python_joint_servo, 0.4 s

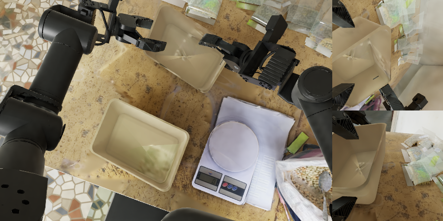R joints -48 -18 52 -69 -115 38 -30, 545 89 104, 31 67 -68, 0 -71 -70, 108. L joints -31 30 -12 -59 18 31 -72, 545 227 98, 32 -86 -40, -72 -50 48, 108. Camera 149 78 845, 23 9 -97, 36 -93 0
right.servo_j([-0.835, -0.306, 0.916, -1.201, -2.008, 0.660, -0.531])
right.gripper.move(0.108)
left.servo_j([-0.545, 0.523, -0.215, -1.037, 0.308, 0.536, -1.262])
left.gripper.move(0.108)

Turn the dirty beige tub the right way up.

right.servo_j([-0.825, -0.327, 0.985, -1.254, -1.974, 0.589, -0.477])
left.servo_j([-0.526, 0.497, -0.207, -0.977, 0.308, 0.423, -1.271])
